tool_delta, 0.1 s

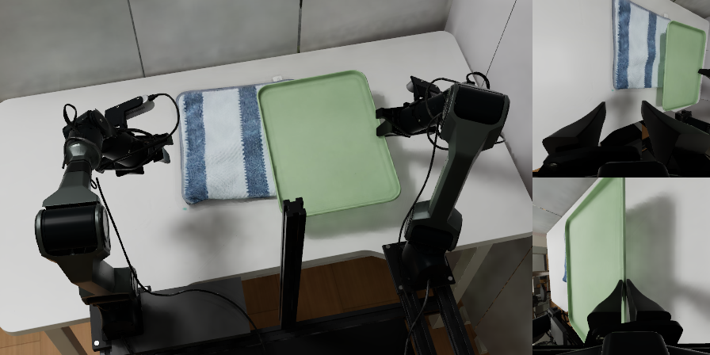R 264 1302 945, -58 78 23, 82 56 13, 5. L -231 1203 794, 36 89 29, 90 -41 14, 56. Camera 1398, 0 85 53, 100 0 0

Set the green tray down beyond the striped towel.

R505529482500499500495 L500491503503500501501
